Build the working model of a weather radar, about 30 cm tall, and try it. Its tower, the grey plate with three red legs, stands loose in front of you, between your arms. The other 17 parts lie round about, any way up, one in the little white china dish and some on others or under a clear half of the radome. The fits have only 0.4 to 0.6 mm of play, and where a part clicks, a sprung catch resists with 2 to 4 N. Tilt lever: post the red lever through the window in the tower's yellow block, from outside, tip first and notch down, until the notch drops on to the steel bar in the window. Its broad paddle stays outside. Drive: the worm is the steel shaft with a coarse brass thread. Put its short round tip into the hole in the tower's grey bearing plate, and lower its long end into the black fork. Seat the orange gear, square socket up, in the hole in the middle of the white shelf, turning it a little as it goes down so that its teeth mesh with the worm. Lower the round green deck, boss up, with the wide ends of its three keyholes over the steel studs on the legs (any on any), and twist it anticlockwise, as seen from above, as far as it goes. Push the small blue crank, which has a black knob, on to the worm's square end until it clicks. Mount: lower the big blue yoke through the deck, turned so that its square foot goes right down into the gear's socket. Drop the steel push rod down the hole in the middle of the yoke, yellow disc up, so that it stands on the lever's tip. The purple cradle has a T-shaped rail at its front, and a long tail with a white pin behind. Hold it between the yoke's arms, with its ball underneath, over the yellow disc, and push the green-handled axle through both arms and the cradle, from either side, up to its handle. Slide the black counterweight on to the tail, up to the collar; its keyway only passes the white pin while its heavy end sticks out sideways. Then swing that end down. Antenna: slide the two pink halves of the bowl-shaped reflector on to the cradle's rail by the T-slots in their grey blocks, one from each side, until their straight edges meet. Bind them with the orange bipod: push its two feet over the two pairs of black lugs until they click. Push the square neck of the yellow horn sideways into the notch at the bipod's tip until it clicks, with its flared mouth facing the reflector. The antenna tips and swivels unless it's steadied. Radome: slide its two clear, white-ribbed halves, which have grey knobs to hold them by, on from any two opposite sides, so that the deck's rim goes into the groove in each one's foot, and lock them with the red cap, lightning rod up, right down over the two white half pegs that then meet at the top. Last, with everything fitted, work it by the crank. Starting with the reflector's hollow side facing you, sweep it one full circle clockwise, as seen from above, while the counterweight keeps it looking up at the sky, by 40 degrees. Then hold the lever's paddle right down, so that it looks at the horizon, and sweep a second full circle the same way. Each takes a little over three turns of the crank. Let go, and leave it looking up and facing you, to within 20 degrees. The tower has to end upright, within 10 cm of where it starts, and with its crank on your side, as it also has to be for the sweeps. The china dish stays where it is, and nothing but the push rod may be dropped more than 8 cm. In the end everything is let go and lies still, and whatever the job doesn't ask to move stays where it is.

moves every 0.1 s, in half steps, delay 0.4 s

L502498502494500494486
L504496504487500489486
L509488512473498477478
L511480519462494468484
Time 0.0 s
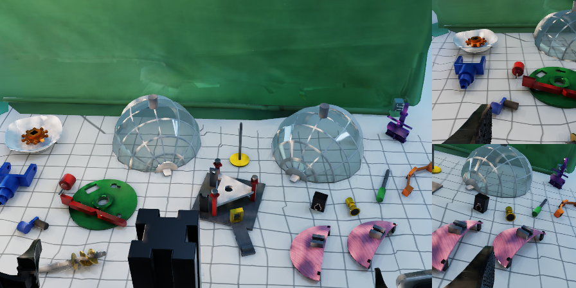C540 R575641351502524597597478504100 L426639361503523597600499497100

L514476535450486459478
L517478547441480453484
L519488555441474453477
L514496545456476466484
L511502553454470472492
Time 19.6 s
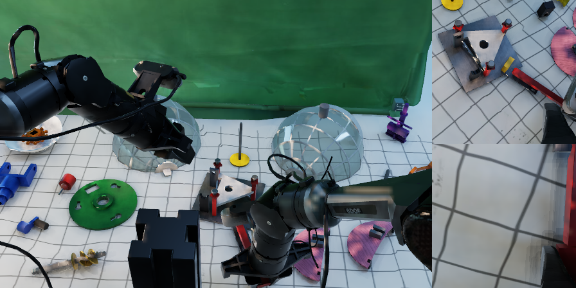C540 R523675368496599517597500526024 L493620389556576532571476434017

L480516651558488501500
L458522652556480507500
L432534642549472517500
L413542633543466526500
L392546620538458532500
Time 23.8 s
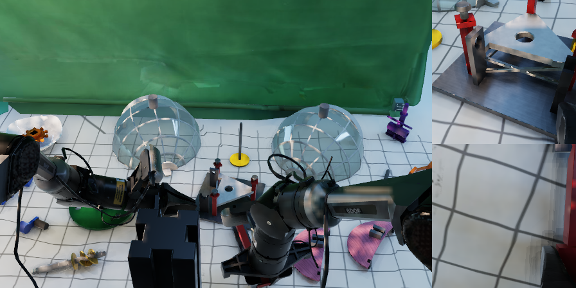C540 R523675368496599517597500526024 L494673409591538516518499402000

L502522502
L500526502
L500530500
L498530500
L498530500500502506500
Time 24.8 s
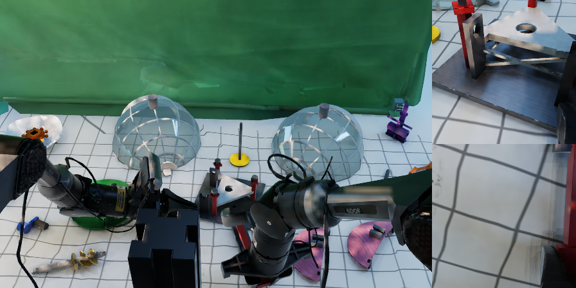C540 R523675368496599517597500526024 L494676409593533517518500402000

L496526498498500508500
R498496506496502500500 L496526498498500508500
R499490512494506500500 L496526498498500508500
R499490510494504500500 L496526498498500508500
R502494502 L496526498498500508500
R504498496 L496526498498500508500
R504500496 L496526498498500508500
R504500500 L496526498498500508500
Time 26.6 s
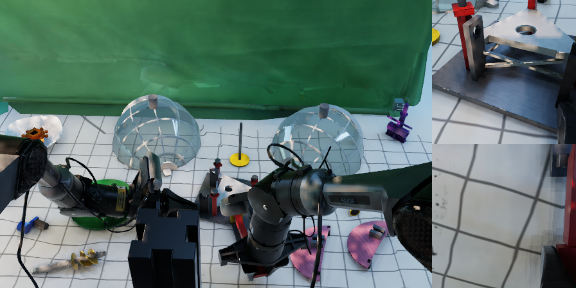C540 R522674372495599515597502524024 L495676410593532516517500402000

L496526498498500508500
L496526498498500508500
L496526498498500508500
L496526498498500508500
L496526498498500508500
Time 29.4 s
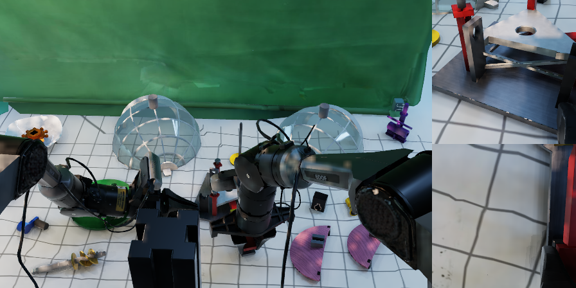C540 R518674386496599513597500524024 L495676410593532516517501401000

R498498506 L494526498496498508500
R498502506 L494526498496498508500
R498500506 L496526498496498508500
R498500504 L496526498496498508500
L494526498496498508500
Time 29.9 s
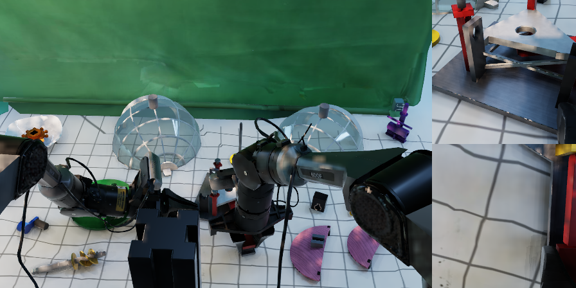C540 R518675387497599513597500524024 L495676410593532516517501401000

L496526498496498508500
L496526498496498508500
L496526498496498508500
L494526498496498508500
L496526498496498508500
R500500502502502502514 L488506497496498508500
R500500502502500502512 L480484495497498510500
R500492500502500502507 L474468493497498510500
R498484500 L471450492498500506500
R500464498 L480454493
R500444494 L492462498
R499428490 L498472498
R499420490 L500476498
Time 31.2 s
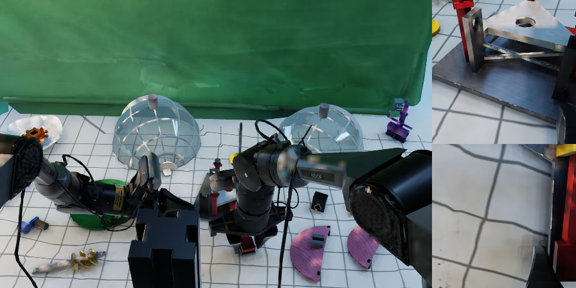C540 R518676387496599513597500524036 L492675409591539516518499402000

R499430490 L500476500
R501442490 L500474500
R500462492 L500478500
R498474496 L500484500
R496482496 L502492498
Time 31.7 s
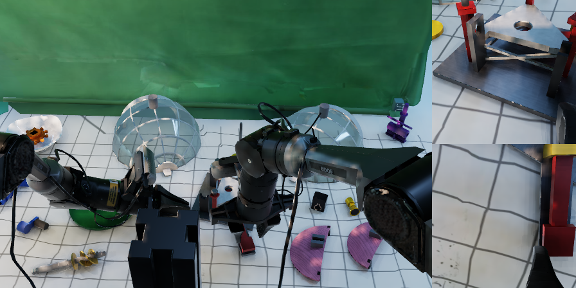C540 R519665387496599514597501524036 L491673409591539516518499402000

R496484498 L502496498
R496484498
R496484498
R496486498
R498492498
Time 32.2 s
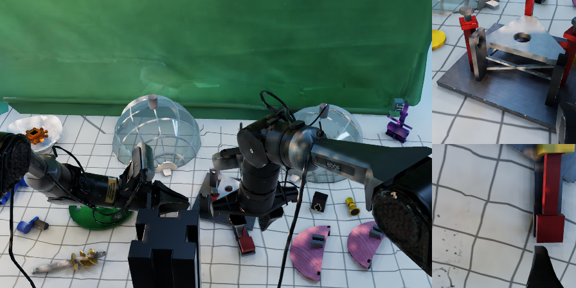C540 R519662386496599514597501523036 L490670409591538516518500402000

R498496500
hold
hold
hold
hold
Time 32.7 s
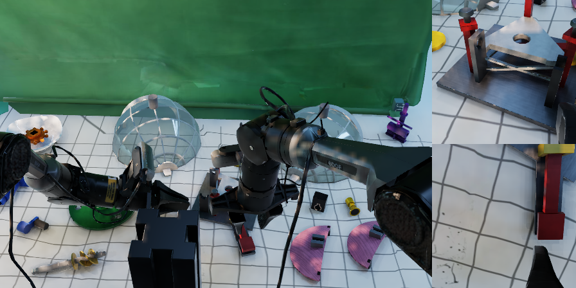C540 R519660386496599514597501524036 L490670409591537516518500402000

L488496499500500500514
L476490497500500500506
L448478505508492506507
L427466512515486511500
L403454521527472523513
L385450526538462532509
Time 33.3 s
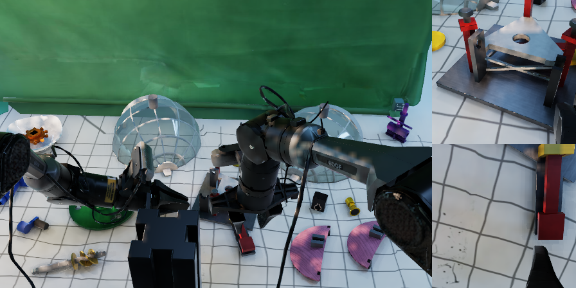C540 R518660386496599515597501524036 L489669408591537516518500402007

L369454517542452544514
L360454512543444550510
L351464492537442554510
L346472476531442556506
L345486454523444555500
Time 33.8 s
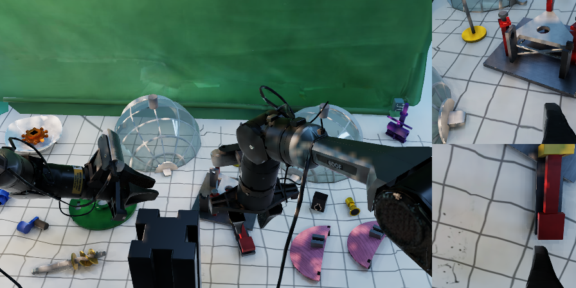C540 R518660386496599515597501524036 L470659410580545540534521408023

L348496438515446555500
L356510422507448552500
L363518409501450550500
L365526413493452548500
L364530423487452547500
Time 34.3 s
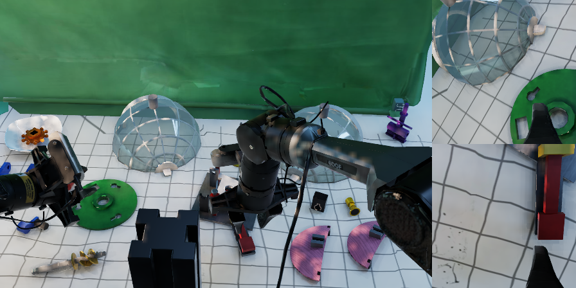C540 R518660386495599515597501524036 L441651403539555574549556433033

L359534440472452546500
L357534450460454542500
L382532460456460530500
L420526470457474516500
L436538467444480507500
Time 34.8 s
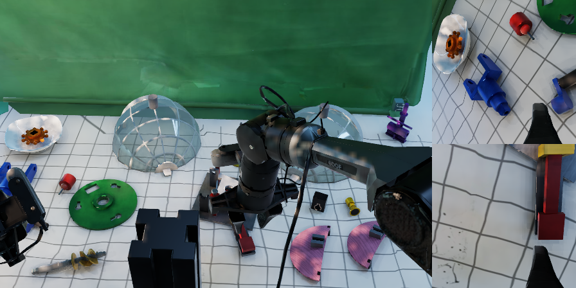C540 R518660386495599515597501524036 L414655386493563577546571446033

L470550462431492490500
L496558454423498476500
L546548461428516458500
L580538470437526443500
L606514488454538430500
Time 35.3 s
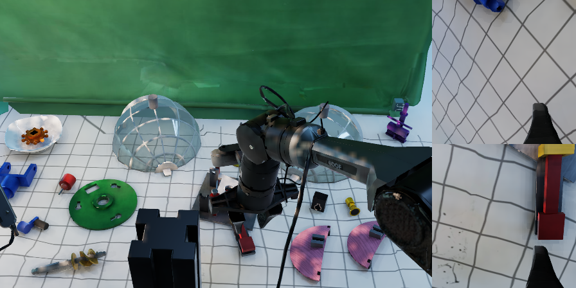C540 R518660386495599515597501524036 L396662379470582549549557434033

L620496503468544424500
L615478518484544427500
L605466524494540432500
L577468520501532448500
L557472517502524462500
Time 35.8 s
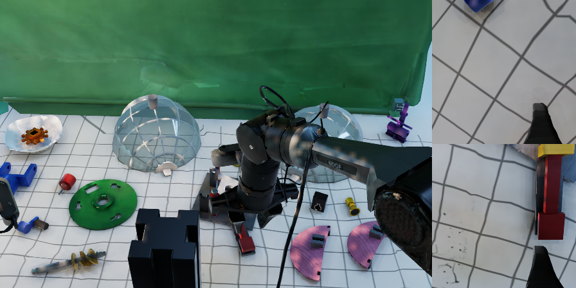C540 R518660386495599515597501524036 L409668375509599515546509412033

L532482508501514478500
L518490503499508486500
L512496499498504492500
L508498500498504492500
L508498498498502494500
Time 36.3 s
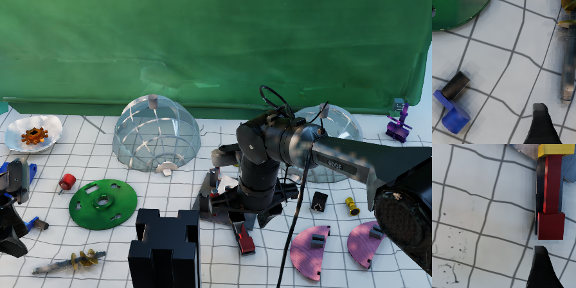C540 R518660386495599515597501524036 L424663379541591510529497404033

L508498498498502494500
L506498498498502494500
hold
hold
hold
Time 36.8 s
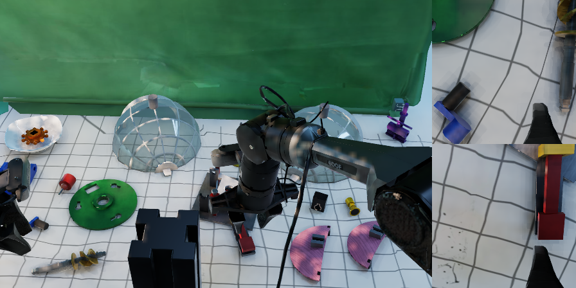C540 R518660386495599515597501524036 L424662379543590509528497404033

hold
hold
L504506500496502500500
L508512500494504500500
L516524495490508497500
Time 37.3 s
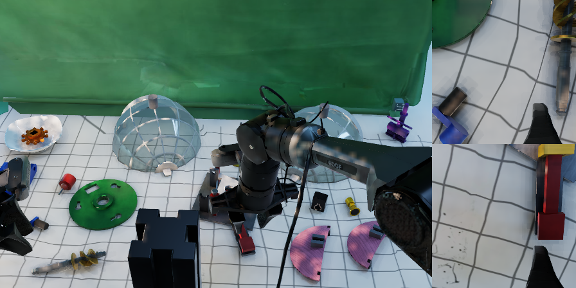C540 R518660386495599515597501524036 L425662379545589508527495404033

L524532491484512495500
L527542488482512493500
L531548488482514493500
L531548486484512495500
L529544488488510497500
L522534495494506500500
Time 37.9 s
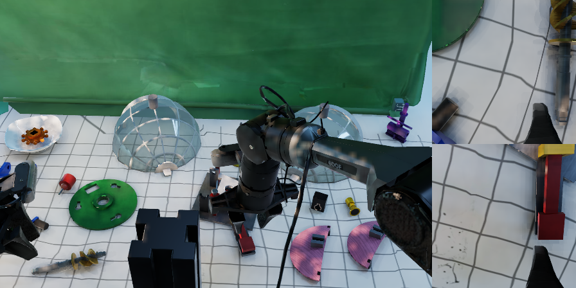C540 R518660386495599515597501524036 L428667379548588499523487403033

L518530495
L514522495
L510518493
L506512494
L504510494
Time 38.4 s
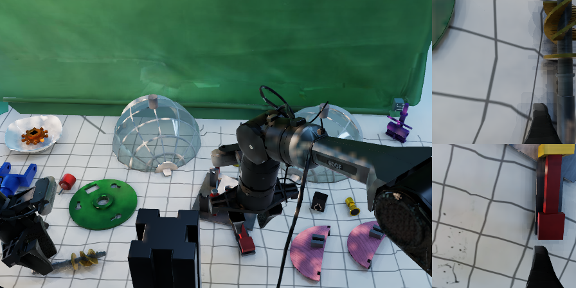C540 R518660386495599515597501524036 L433675377551586489516478404033

L504508494
L504506494
L504506494
L504506494
L502504496
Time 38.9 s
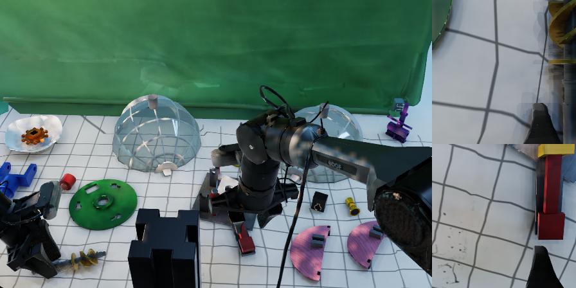C540 R518660386495599515597501524036 L434676377550586489516478404033

hold
hold
hold
L500502500500500500466
L500502500500500500466
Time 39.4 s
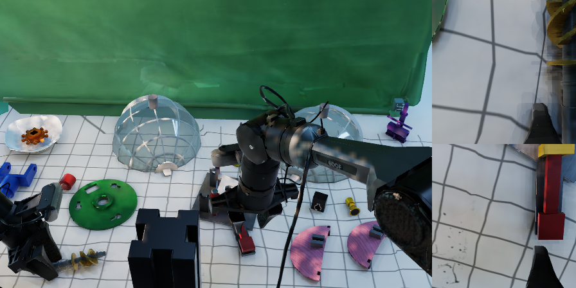C540 R518660386495599515597501524036 L434677376550586489516478404033

L500500500500500500481
L500500500500500500488
L500500500500500500488
L500500500500500500488
hold
hold
